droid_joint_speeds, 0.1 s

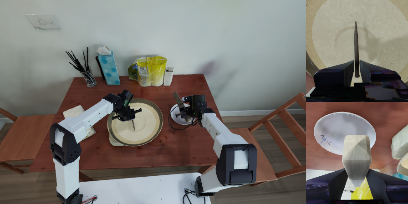R joints -3 88 61 -23 -8 -12, 408 -281 147, 64 15 -75, -24 97 -1, 31. L joints -35 117 104 -59 4 -41, 381 39 124, 20 -22 -95, -10 96 -25, 9. Camera -71 -67 831, 63 -3 -77, -5 -100 0

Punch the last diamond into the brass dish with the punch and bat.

[0.19, -0.16, 0.26, -0.42, 0.01, 0.02, 1.00, -0.10, -0.56, -0.78, 0.77, -0.15, 0.28, 1.00]
